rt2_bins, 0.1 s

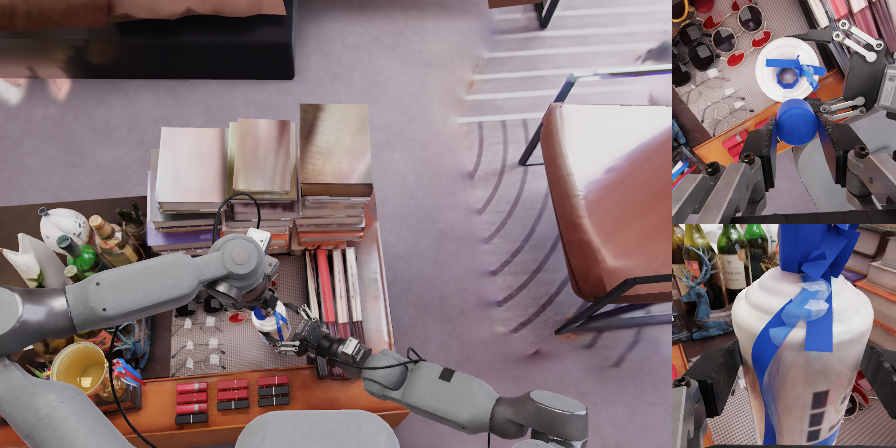R 407 130 187, 49 84 -22, 87 -50 0, 77. L 381 136 323, 0 0 -100, -34 -94 0, 28. Camera 40 -12 1480, 42 -1 -91, 0 -100 1

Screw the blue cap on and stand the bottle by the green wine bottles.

0 128 128 128 128 128 128 166 128 128 128 128 128 128 255
